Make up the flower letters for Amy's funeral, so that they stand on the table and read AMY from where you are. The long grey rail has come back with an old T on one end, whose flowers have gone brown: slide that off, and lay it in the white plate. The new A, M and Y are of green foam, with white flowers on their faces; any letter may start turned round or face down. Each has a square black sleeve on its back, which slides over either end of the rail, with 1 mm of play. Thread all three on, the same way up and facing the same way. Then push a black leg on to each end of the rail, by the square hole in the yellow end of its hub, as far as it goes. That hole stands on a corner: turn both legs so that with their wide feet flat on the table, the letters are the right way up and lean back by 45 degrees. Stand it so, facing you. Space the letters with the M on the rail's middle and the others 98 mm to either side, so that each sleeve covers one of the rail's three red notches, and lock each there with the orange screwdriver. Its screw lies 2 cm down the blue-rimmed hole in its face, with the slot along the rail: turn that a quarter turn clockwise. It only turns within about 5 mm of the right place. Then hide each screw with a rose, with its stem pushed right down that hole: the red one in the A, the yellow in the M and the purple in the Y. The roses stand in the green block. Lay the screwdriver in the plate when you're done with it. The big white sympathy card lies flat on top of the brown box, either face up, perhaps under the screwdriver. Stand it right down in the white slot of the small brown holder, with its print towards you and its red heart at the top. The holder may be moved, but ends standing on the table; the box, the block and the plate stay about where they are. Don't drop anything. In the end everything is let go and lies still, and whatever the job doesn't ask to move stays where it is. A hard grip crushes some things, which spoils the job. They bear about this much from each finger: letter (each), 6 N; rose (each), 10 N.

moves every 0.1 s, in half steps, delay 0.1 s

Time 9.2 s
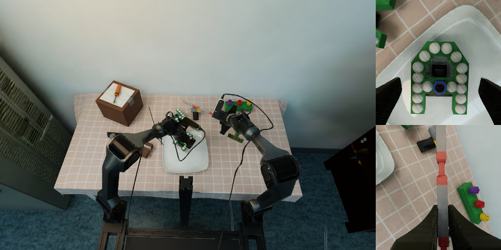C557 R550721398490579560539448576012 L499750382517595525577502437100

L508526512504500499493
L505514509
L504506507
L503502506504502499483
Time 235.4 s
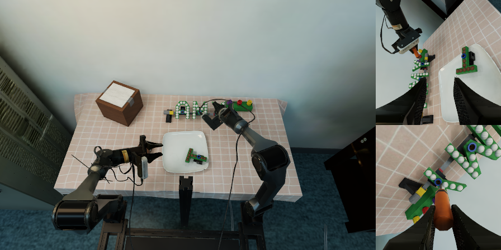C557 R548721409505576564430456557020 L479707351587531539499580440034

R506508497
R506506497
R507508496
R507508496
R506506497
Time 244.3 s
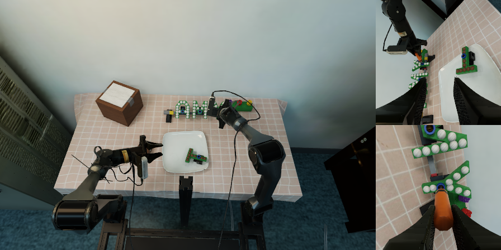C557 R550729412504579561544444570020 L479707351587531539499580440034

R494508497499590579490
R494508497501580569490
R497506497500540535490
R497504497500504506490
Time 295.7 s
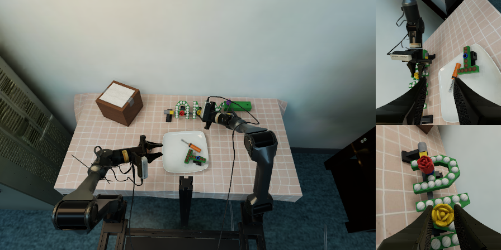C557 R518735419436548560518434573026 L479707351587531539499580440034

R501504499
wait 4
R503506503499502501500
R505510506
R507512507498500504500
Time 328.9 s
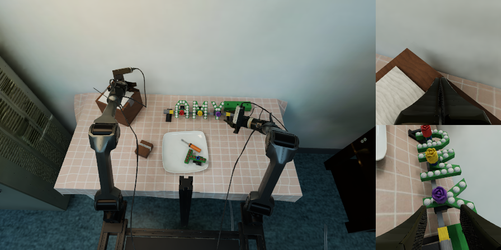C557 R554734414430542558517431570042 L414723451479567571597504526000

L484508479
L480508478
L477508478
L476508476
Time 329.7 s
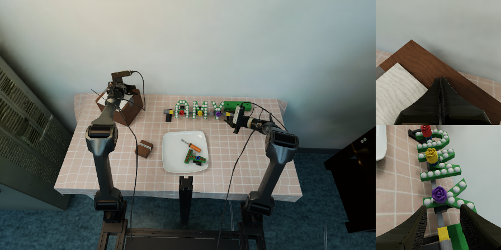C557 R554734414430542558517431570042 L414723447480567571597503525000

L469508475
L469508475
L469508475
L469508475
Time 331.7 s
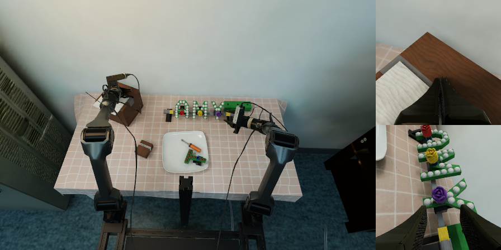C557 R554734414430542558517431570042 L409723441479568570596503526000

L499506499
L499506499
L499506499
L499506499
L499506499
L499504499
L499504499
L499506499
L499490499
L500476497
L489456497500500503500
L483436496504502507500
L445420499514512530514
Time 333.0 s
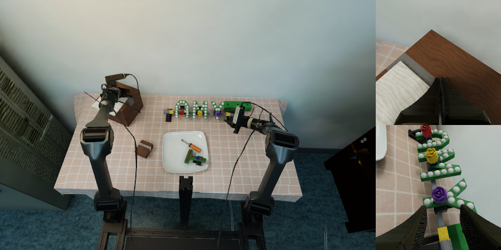C557 R554734414430542558517431570042 L405722438476572565596508526002

L412406504524520553509
L384396503532538579513
L378382503537552599507
L405376497535570609515
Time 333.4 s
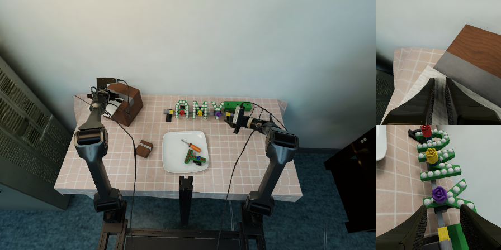C557 R554734414430542558517431570042 L384721433463562569591539513016

L438374492533580611511
L487388477529592606514
L524402464522602602509
L569426442518610591500
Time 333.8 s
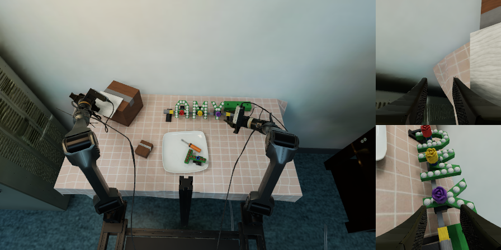C557 R554734414430542558517431570042 L370716423472542586549584476035

L600446425516616583500
L621460416515610564500
L630466414516602550500
L616460432518582532500
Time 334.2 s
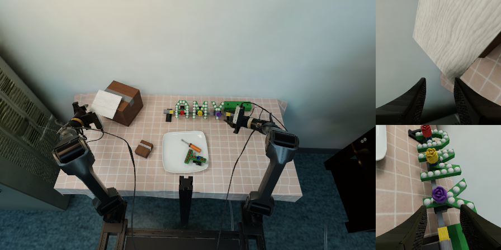C557 R554734414430542558517431570042 L383721407507541591503591458035

L601454448519566521500
L575444478519546512500
L554436500520530507500
L541432512520522504500
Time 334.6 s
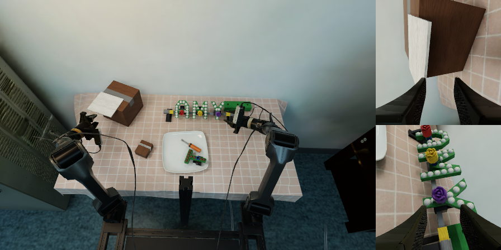C557 R554734414430542558517431570042 L390723400520542588492591459035

L538432514520518501500
L536434516520518501500
L537434517520518501500
L533442516517516501500
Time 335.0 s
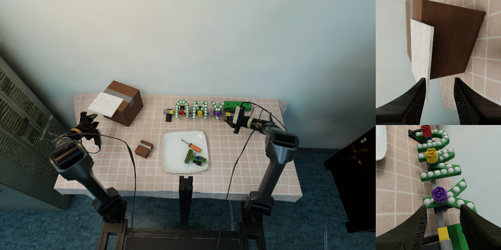C557 R554734414430542558517431570042 L392718401523538590490592463035

L524458511511510501500
L515478508506506500500
L508492503
L504498502
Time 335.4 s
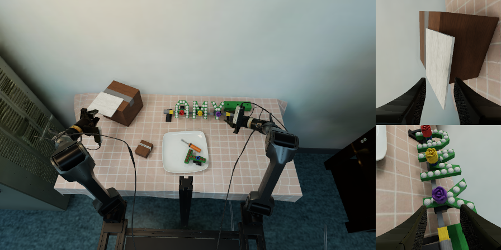C557 R554734414430542558517431570042 L394714402526535590488594467035

hold
hold
hold
hold
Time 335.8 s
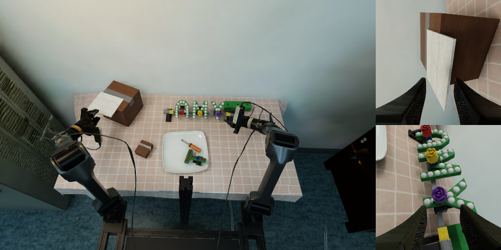C557 R554734414430542558517431570042 L394714402526535590488594467036

L492510512503494500505
L486520523506490500505
L483526532504488502505
L482534533501486501500
L487532533499490501500
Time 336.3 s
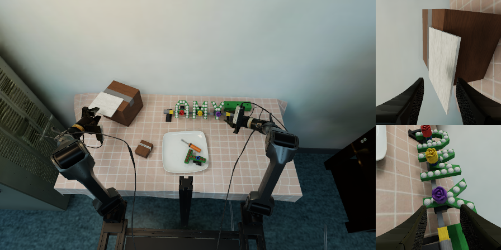C557 R554734414430542558517431570042 L394716407523532592489595470042

L493528536499492501500
L494526538
L495526537
L493508528499496501496
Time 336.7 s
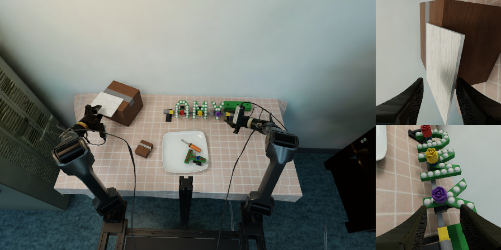C557 R554734414430542558517431570042 L395718412522532592489595470042

L492490518
L491476511497496500492
L493470507497496500494
L494464505499496501492
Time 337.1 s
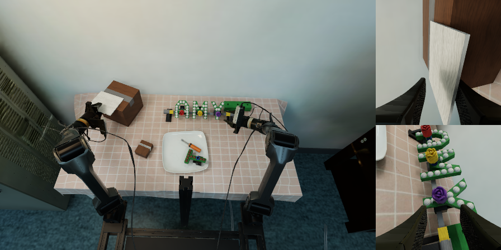C557 R554734414430542558517431570042 L394715415522532592490595470033

L494460505499496501495
L496476504
L494490503
L493500501497496503471
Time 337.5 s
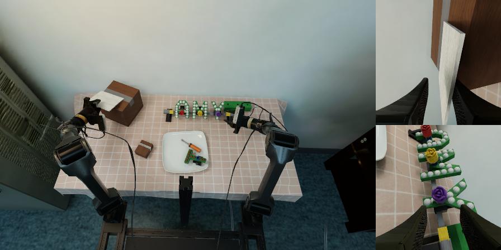C557 R554734413430542558517431570042 L395710415521531593490595470029

L492502500497496503471
L492502500499496501486
L493502501
L493500501
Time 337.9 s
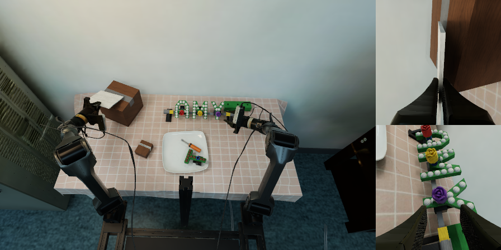C557 R554734413430542558517431570042 L394710415520533592490595469004

L496500501
hold
hold
hold
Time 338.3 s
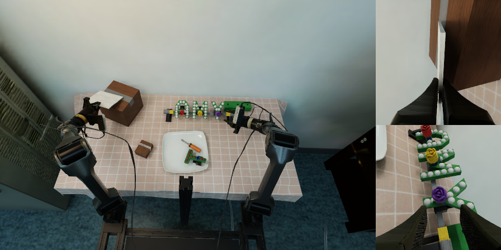C557 R554734413430542558517431570042 L394710415520533592490594469004

hold
R481476503494508508500 L499476501
R464452505489514515500 L500452503
R436414504482526530491 L509422519507490493497
R415388505477534540491 L520404533515480487497
R408376494471536551494 L540394544520464466497
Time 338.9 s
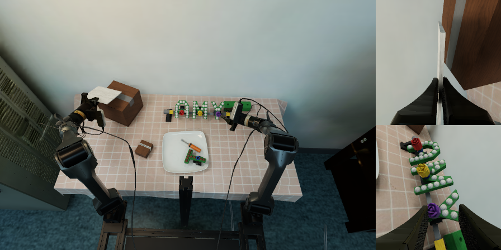C557 R545722414431537562532439572035 L395699418516528594493596472004

R412374483469538558500 L553388549525450447497
R432398478472532553500 L571410533515444427497
R449420479475524544500 L579436512504446415497
R474458489483516526500 L600480485486456407497
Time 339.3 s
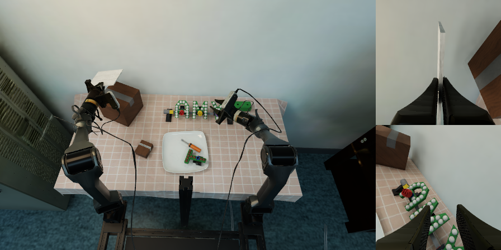C557 R531702410433526569560464572033 L408682424493517598538592486004

R492484497490510512500 L619510464473468403497
R501500501496506504500 L634532448465480408497
R503502503 L640542437460490415497
L642546427457500426497
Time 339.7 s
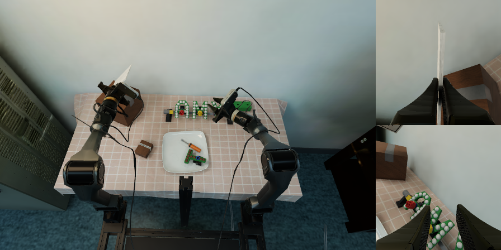C557 R530701409434526570562468571033 L427686418493535593576562482004

R501500504 L647546420455510433497
L646540413456514440497
L641532409457518447497
L632524404460520453497
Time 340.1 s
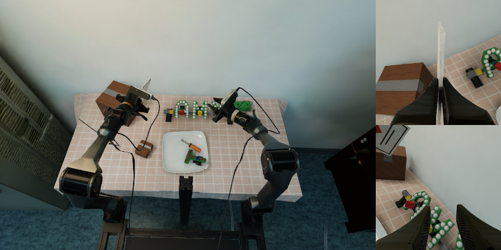C557 R531701410434526571563468571033 L453693403516556581591525466004

L625520402460522456497
L597514417466518466497
L574510433474516475497
L539508459485510487497
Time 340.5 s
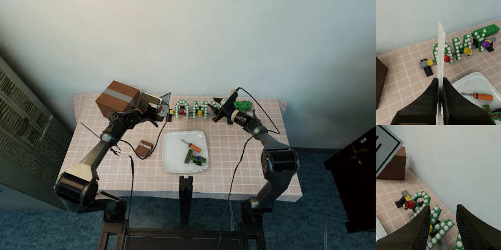C557 R531701410434526571563468571033 L473695388538565566588495453004

L515508481493504495497
L503508494
L500508497
L499508499
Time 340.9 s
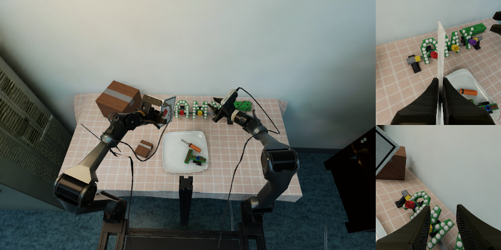C557 R531701410434526571563468571033 L475695386541565564588492452004

L497508500
L496506501
L496504501
hold
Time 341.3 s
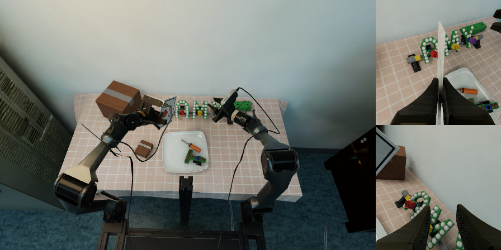C557 R531701410434526571563468571033 L475696386540566564588493452004

hold
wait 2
R475506493502492493500 L493512504506510519497
R450512489505486487500 L486524505511522536497
R410524476511474479500 L473542509520540563497
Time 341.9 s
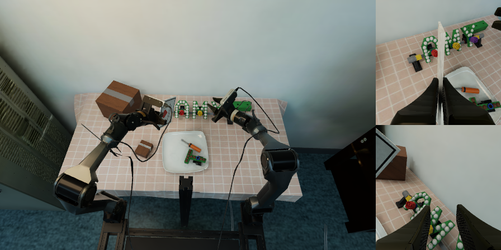C557 R525701409432526568559465573033 L472697387537567564585505447004

R384538465516464470500 L466558510524556586497
R366548451520458466500 L457564512524566600497
R361550443523456463500 L453566513522572607497
R368550436524456464500 L450560516518572606497
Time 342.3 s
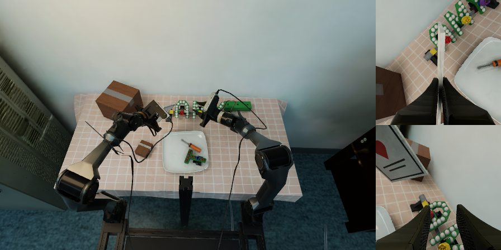C557 R502706400422532554534449579033 L465705389521574564545551426004

R377548434525458469500 L450550516515572603497
R405542443522466474500 L458538514510560583497
R427534453518472478500 L468526513507548567497
R460524474510484488500 L483518508502528538497
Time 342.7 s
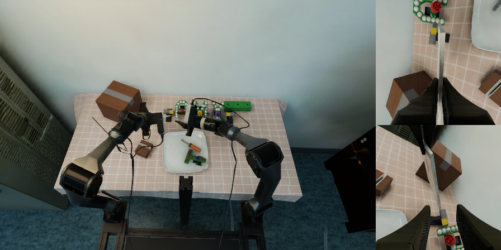C557 R487711391417536543513437577033 L458709392510576564497565424004

R483516491505494493500 L493512504499514520497
R497514497502498496500 L499510501497504508497
R501512501 L500510500
R501510501 L500508500
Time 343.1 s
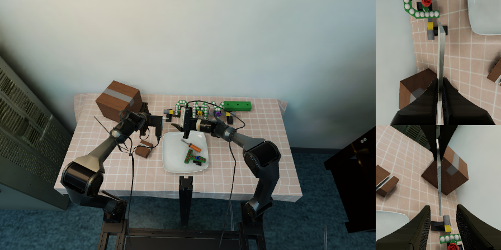C557 R485712390417537542509435576033 L457710392507576564487565425004

R501510501 L500506500
R500508500
R500506500
hold
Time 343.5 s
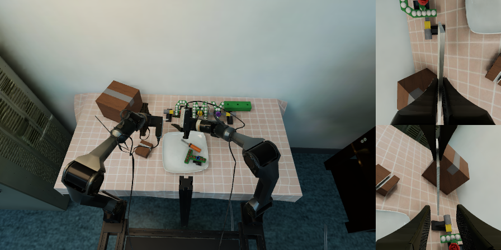C557 R485713390417538541509436576033 L457711392507577563487563424004

hold
hold
hold
R480510510
R460522518496498501500
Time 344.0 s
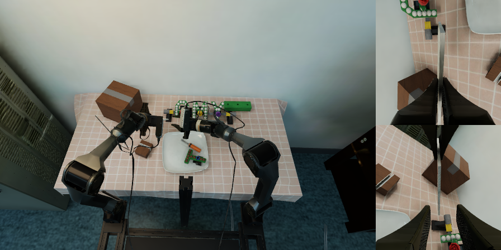C557 R484714390417538541508436576033 L457711392507577563487563424004

R445526523
R441526524497498503500
R445520523
R452514522
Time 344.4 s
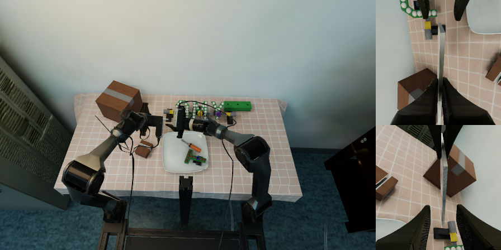C557 R475720394417539539508438578033 L457711392507577563487563424004

R464508517500500503489
R471504513500500503489
R483498508501500501495
R491496502
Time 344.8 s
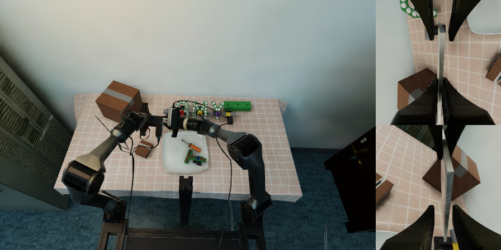C557 R470722396417539539508438578023 L457711392507577563487563424004

R496494501501500501478
R499494501501500501478
R499494501501500501492
R496496498
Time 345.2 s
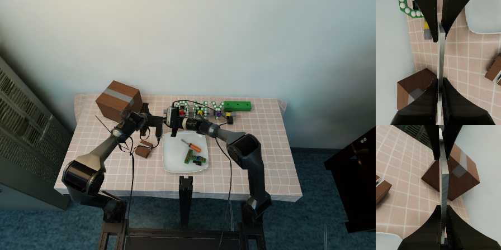C557 R470722397417538540508438578004 L457711392506578563486563424004

R496496498
R497496497
R499496499
R499496499
R497496497
R499496499
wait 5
L501500501501500499517
L501500501501500499517
L501500499500500500511
L499504496
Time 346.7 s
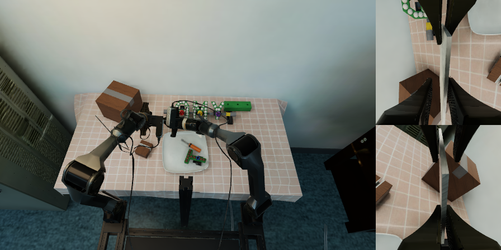C557 R469722396416538539508437577004 L458710393507577564487564425019

L497504497
L496504496
L496504496
L497504497
L497486481
L494466467
L488440446501498499500
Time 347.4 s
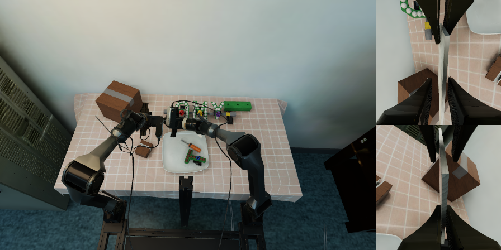C557 R469721396416538539508437577004 L457710390506578563487563423019

L485422433504496496500
L457458420512478484528
L432502413520460474528
R491504484480504508497 L426560440520446457540
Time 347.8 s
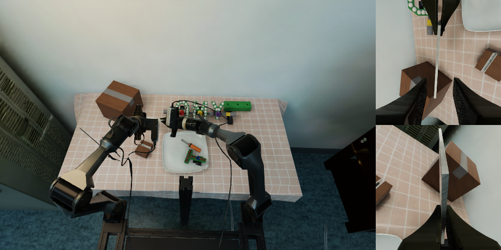C557 R469722396416538539509438578004 L448704376503573568504568427053

R483508469461508517497 L439588475522442442528
R473518446429516529497 L459598494523444427526
R462524423408522538497 L472596496521446419514
R463526415396526541497 L488588481515452413506
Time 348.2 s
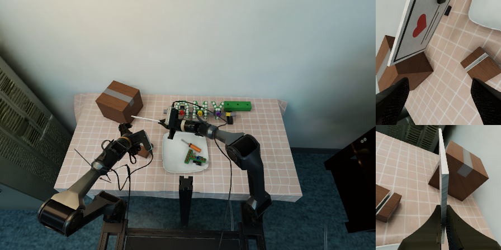C557 R466724389415539534521466592004 L440720372503566575545566440085

R464522416395526539497 L499580466510458410500
R475522437418520529497 L507560461506468421500
R484524453442516520497 L512542462503476432500
R491532470470508511497 L515518478503488459500
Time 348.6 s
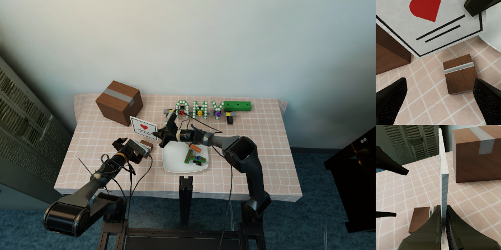C557 R460728376412538527536519591004 L440734365515560579582537457085

R495542480486504505497 L510506491502496479500
R498536489494502500497 L504500499502500493500
R499528493
R499518493 L504500499
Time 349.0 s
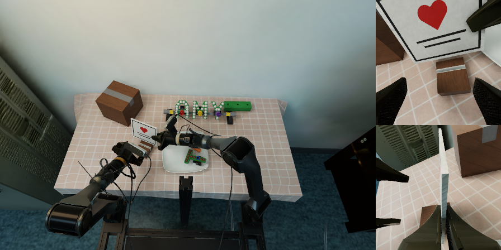C557 R460731375411538527537523590004 L440734364517559579584533458085

R500516494
R502516496
R502516496
R502514496
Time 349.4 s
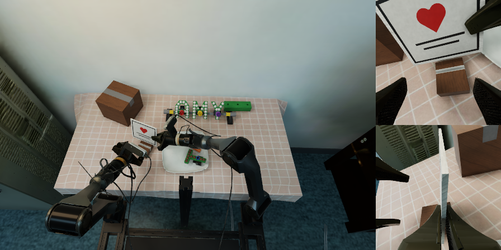C557 R460732375412538527537523590004 L441734364517558580585533458085

R502510496
R501506499
hold
hold
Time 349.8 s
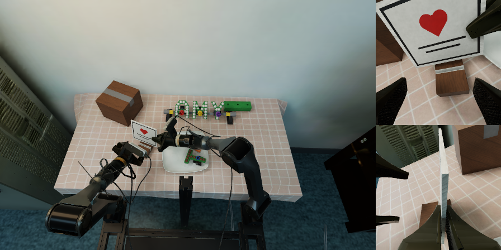C557 R460733374412539527537523590004 L441734364517558580585532458085

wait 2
R499506499
R499512499499498501497
R497518497
R497518494
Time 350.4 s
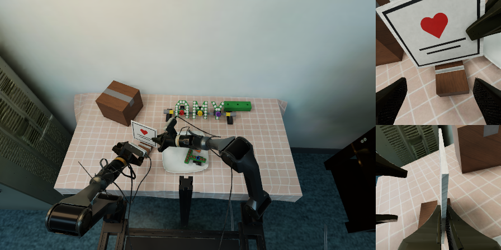C557 R460735374412539526537524590004 L441734364517558580585532458085

R497514494497498503497
R496514496
R496506496
R497502497
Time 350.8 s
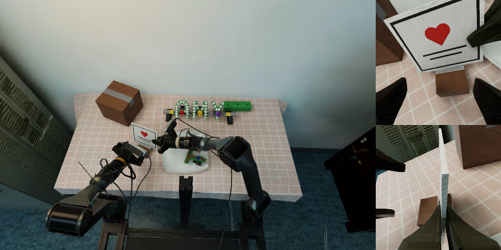C557 R460738373412540525537525589004 L441734364517558580585532458085

R497496497
R497496497
R497496497
R497496497
R497496497
hold
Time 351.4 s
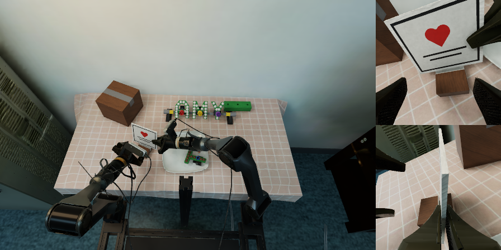C557 R459738373411539525536525590004 L441734364517558580585532458085

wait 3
R500506500
R499512499
R497518497499498499497
R499520496
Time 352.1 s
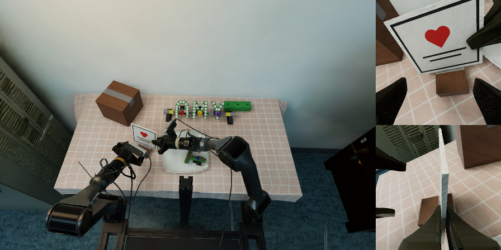C557 R459740373411539525536526590004 L441734364517558580585532458085

R499520496
R496520496
R496520496
R497520497499498499497
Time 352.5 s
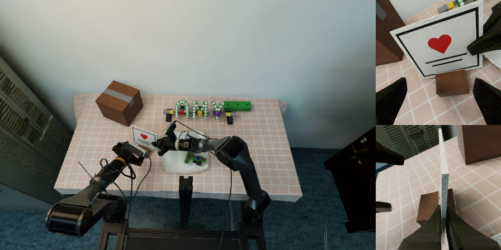C557 R459743372411540524536526590004 L441734364517558580585532458085

R499512499
R500506500
hold
hold
